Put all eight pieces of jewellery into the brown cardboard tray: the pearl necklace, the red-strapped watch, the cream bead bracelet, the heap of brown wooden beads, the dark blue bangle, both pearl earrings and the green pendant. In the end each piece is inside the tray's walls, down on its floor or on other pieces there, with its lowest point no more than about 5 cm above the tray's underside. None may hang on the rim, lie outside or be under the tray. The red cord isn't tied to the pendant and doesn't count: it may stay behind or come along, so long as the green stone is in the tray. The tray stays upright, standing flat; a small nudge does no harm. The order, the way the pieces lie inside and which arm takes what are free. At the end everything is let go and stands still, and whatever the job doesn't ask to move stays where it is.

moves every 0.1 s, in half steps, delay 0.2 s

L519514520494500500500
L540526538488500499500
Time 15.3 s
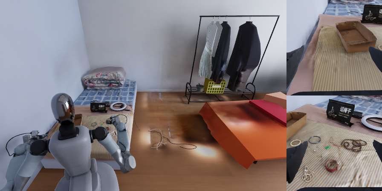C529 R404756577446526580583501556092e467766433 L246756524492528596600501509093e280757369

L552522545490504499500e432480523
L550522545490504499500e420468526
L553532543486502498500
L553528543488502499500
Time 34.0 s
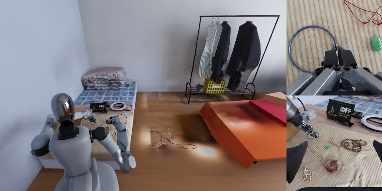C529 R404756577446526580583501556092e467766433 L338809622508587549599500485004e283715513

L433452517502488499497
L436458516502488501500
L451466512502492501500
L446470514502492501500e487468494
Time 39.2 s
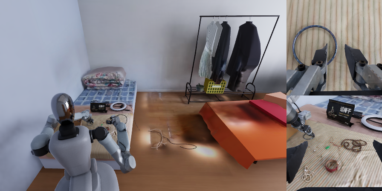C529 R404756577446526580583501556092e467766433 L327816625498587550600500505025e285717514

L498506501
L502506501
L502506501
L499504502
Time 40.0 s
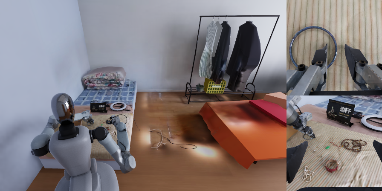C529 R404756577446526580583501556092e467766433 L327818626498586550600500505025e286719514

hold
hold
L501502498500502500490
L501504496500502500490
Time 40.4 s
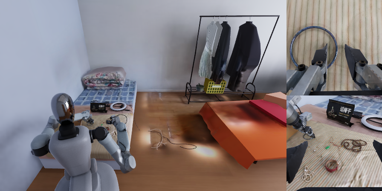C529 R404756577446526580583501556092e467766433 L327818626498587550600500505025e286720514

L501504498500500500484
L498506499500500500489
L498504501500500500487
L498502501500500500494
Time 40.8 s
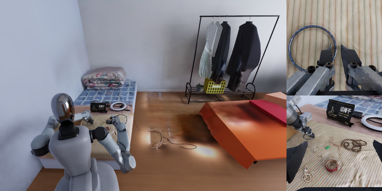C529 R404756577446526580583501556092e467766433 L327818626498587550600500504010e286720514

hold
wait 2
L501492498
L501482498
L500462500
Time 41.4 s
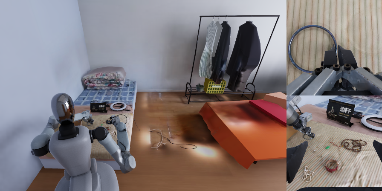C529 R404756577446526580583501556092e467766433 L327818626498587550600500504004e286720514

L499446504
L500462506
L501484502
hold
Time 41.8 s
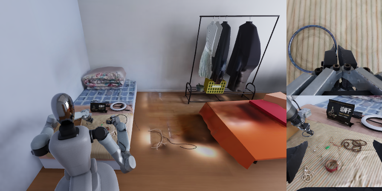C529 R404756577446526580583501556092e467766433 L327812626498587550600500504004e284717514

hold
L499496502
L499496502
L499496502
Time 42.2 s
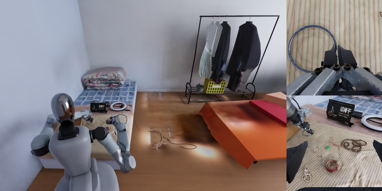C529 R404756577446526580583501556092e467766433 L327812625498587550600500504004e284716514

L499496502
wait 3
L484462504502498501497
L469426506502494501497
L453410514504492501497
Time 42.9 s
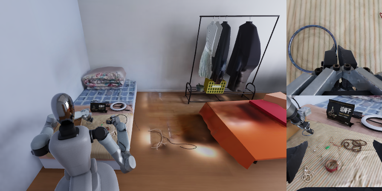C529 R404756577446526580583501556092e467766433 L327810625498587550600500505004e283715513

L449422513502494501497
L441452513502494501497
L434470515502494499497
L441486511
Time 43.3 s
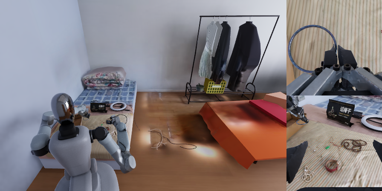C529 R404756577446526580583501556092e467766433 L317795628495586551600500510004e278708512

L434490515502496501497
L431496517502494501497
L434502513501494502497
L432504515501494502497
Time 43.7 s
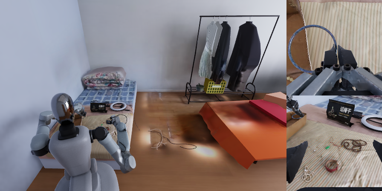C529 R404756577446526580583501556092e467766433 L303791631494585552599499513004e273706509

L430508514500494500497
L430508512500494500497
L433522511500494500497
L437534512502494501497
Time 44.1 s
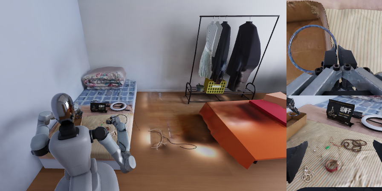C529 R404756577446526580583501556092e467766433 L291791634492585553599500516004e271707509

L442538507
L455548506500496500497e513518506
L461556508e520524510
L464556505499496502497
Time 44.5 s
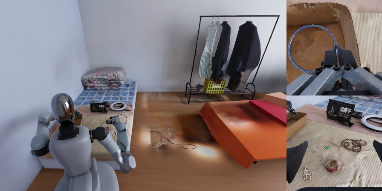C529 R404756577446526580583501556092e467766433 L280797636490584554598499519004e271710509

L475532501
L483528502
L488530505
L485534500
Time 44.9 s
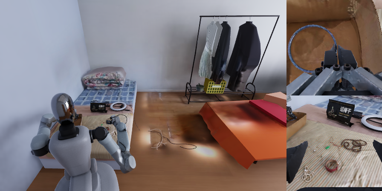C529 R404756577446526580583501556092e467766433 L274805637489584553598499521004e274714510

L485526500
L487520501
L492518500
L494518500
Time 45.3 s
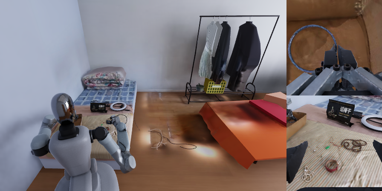C529 R404756577446526580583501556092e467766433 L271811638489584553598499521004e277718510

L494518500
L494518500
L494512500
L498506499500500500514
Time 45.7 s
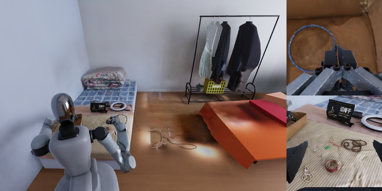C529 R404756577446526580583501556092e467766433 L270814638489584554598499521004e278720511

L501502498500500500513
L501502498498500499511
hold
hold
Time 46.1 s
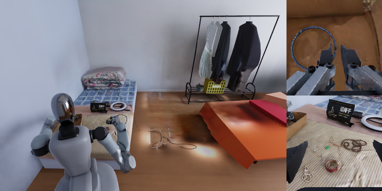C529 R404756577446526580583501556092e467766433 L270814638489584553598499522015e279721511

hold
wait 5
R494512513496502499500 L498476483
R488524528491504495500 L494450467
R486524529491504495500e543482549 L496438468
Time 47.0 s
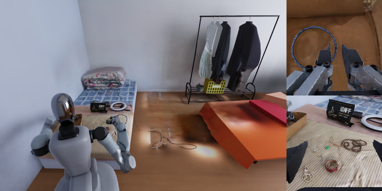C529 R404756577446527580583501556092e468766434 L270814637489584553598500522016e278719510

R484522529491502495500e550472551 L508446463506504500500
R484534529488502492500 L509452453508506500500
R486528529491504495500 L503458451506506500500
R484524529491504495500e532480556 L506468448510504501500
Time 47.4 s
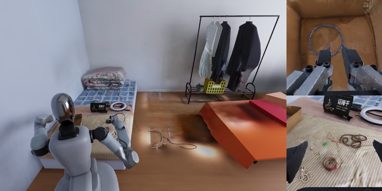C529 R402761583450534579585502553092e474764444 L266803630488583555598500522016e263710503

R483528531489504495500e542470565 L503478436512504501500
R486526529491502494500 L501488434508504500500
R486528529491502495500 L501488434510504501500
R485528533489504495500e535462570 L502486432512506501500
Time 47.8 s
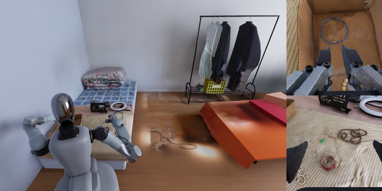C529 R399766589454542578587502550092e479761456 L264797619488578561598499521016e249705491

R486526529489504495500e534458567 L497494433508504502500
R486526529491502494500 L499486435510504503506
R487528532491502494500 L497476435512504501506
R488526530491504495500e514468564 L493478436510502501505
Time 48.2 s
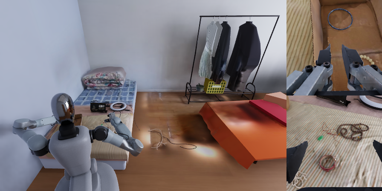C529 R396772595457549576588503547092e484756469 L262795606488573567598499518017e239703478

R488526530491504495492e511466567 L498474439510502501515e466508427
R487528534489504493492 L498470437510504501514e468510421
R489526532491504494494 L496474439510502501510
R487524532491504495492e498476562 L500472440510502501516
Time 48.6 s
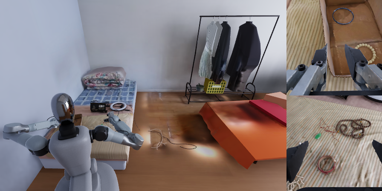C529 R393778602462556573590504544087e485751483 L259789592488566574599500517032e231703461

R487530532489504495494e497468565 L498468437512504501514
R493524533491504494500 L493470442512502501510
R489526532491504494493 L495474441510502501516
R485526533491504495494e484478560 L498468437512504501514
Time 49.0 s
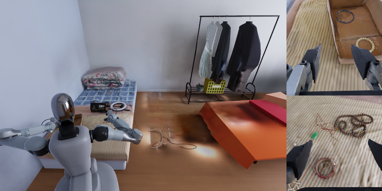C529 R391783607465562570591504542080e484747494 L257784581488561579599500516046e227704447

R487526532491504495500e487474557 L495470441511504499510e495514412
R493524533491504494493 L497472441511502499517e499514411
R491526535489504493494 L494468438512502501514
R487526532491504495500e478480552 L497472441510504501510
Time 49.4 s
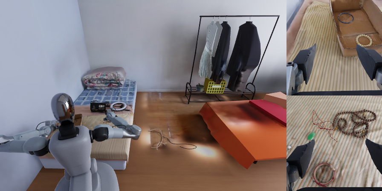C529 R388788613469568567592503539074e480745504 L255778569489554583599500514062e225705430

R491526533491506495493 L495472443510502501516
R489528534489506495494 L493468440512502501514
R487524532491504495500e472478548 L495470443512502501510
R491524533491504494500e472472548 L493472440510502501509
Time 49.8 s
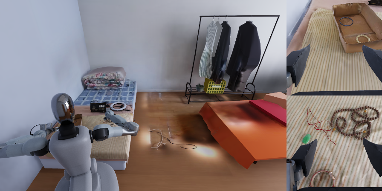C529 R385793619474574562593503536066e475742514 L252773557489547588599500512080e228706412

R491528535489504493500 L493472436511502499506
R489524534491504495500 L491474442511500499505
R491524533491506494500 L493474442510502501500
R491526533491506494500 L493470442512502501500
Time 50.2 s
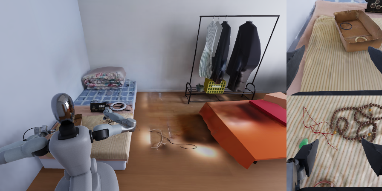C529 R382799625478579558594502533064e469738524 L250767545490539591599500511091e234706393

R490524530491504495500 L490472445510500501500e544476435
R499516520495502496500e482470528 L498484468e523476467
R499510518497502497500 L497486474504502501500
R498512516 L497484472506502502500
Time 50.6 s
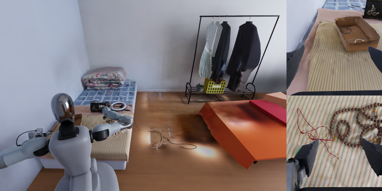C529 R380803631482583553595501530064e462735531 L248762534491533594600500510092e243704379

R494512515 L493486473
R495512511497500497500e488470520 L499488479504500501500
R497508510e490460522 L498488483
R501502513 L498492485
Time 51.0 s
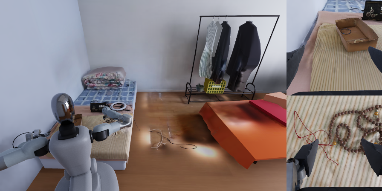C529 R379806633483584552596501529064e459733534 L247759529491530595600501509092e248702373

R500506508498502499500 L499492487502500499500
R496508507 L499490487
R498504508e489468516 L498492485502500501500
R500504506e493460517 L499492489
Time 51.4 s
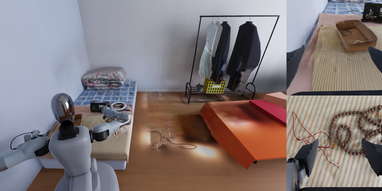C529 R378807635484585551596501529064e457728537 L247758525491529595600500509092e251701369

R506500508 L501496496
R505500504 L502496501
hold
hold
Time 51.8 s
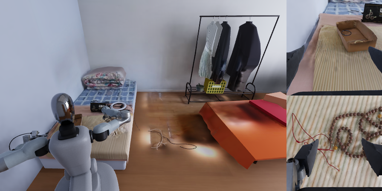C529 R378808636484585551596501529064e456724539 L246757524491528595600501509092e253701368

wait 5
R501506502
R501512504
R501512504
R498514501e489480511
R499514504500502500500e488474513
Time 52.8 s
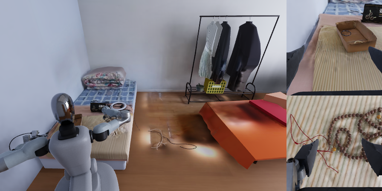C529 R378808637484585551596501529064e456724539 L246757524491528596600501509092e253701368

R500508506
R498510506
R496512505
R499510504e489484509
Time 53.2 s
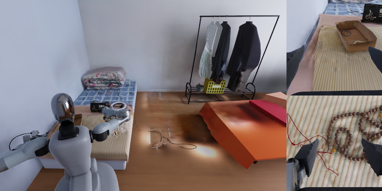C529 R378811638485585551596501528064e455721541 L246757524491528596600501509092e253701368

R499514502e487480511
R500510506
R501508504
R498510506
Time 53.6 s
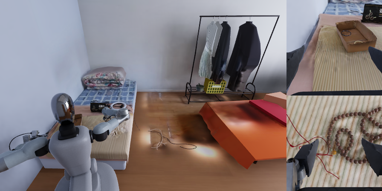C529 R378813638485585551596501528064e453719542 L246757524491528596600501509092e253701368

R496514507
R497512503e485488510
R499512504e485484510
R500510508
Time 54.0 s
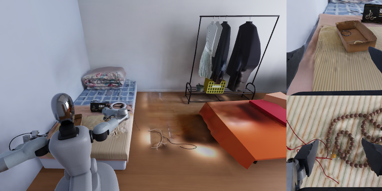C529 R378815640484585551596501528064e451719543 L246757524491528596600501509092e253701368

R498508506
R499508502
R498508499
R499510498e490488508
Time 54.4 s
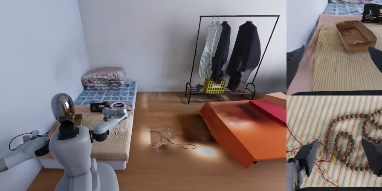C529 R378816641485585551596501528064e450717544 L246757524491528596600501509092e253701368

R499510498e488486507
R499506502
R498506501
R498506499
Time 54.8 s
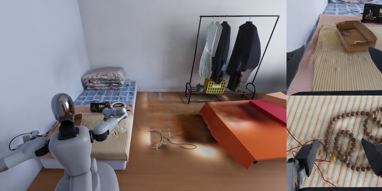C529 R378818641485585551596501528064e449716545 L246757524491528596600501509092e253701368

R499508498
R499512498
R499514496e488492505
R500500500
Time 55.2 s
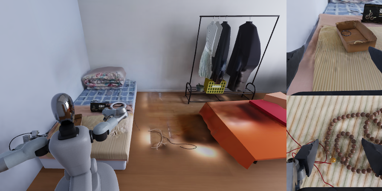C529 R377818641485584552596501528064e448715545 L246757524491528596600501509092e253701368

R500500500500500500500
hold
hold
R499504498
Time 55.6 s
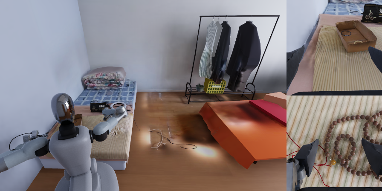C529 R377817642484584552596501527064e447714546 L246757524491528596600501509092e253701368

R500502492498500499485
R502498486497498497485
R499498487497498497460
R498500493498500499460
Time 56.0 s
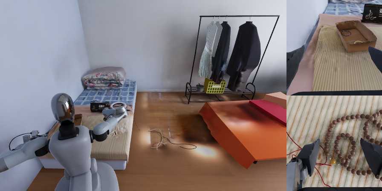C529 R377818641485584552596501527056e447714545 L246757524491528596600501509092e253701368

R499500498500500500460
R498500499500500500460
R498500499500500500460
R500490500
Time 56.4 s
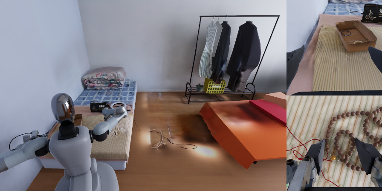C529 R377817640485585551596500527045e448713545 L246757524491528596600501509092e253701368

R500480500
R499462502
R497450503
R495464503
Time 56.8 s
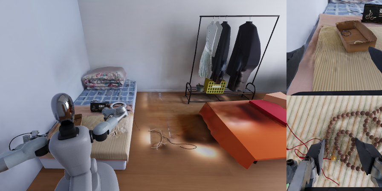C529 R378814640486585550596500527045e449712545 L246757524491528596600501509092e253701368

R496486501
hold
Re498490501
Re498490501
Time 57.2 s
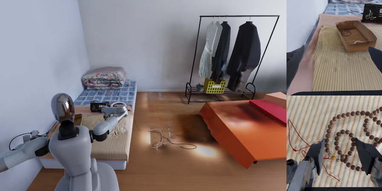C529 R377810640485585551596500528045e450710545 L246757524491528596600501509092e253701368

R499496504
R496498501
hold
hold
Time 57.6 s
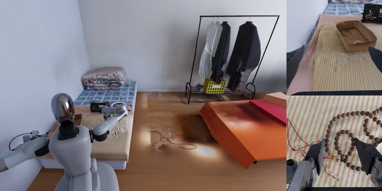C529 R377810640485585550596500527045e449709545 L246757524491528596600501509092e253701368

hold
R472492495502494501490
R443484487502490501490
R432480484501488502490
R432480484501488502490
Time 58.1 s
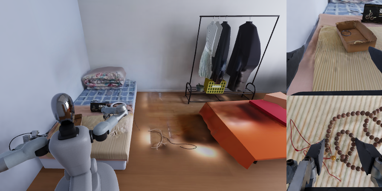C529 R374809639484585551596500529045e448709545 L246757524491528596600501509092e253701368

R434480484501488502490
R434480484502488501490
R436480485502488501490
R434480484503486503490
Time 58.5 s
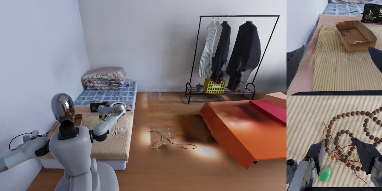C529 R360805636479584550593501537045e444708547 L246757524491528596600501509092e253701368

R438480485503488503490
R438480485502488501490
R431478486502488501490e464484511
R435478487501488502490
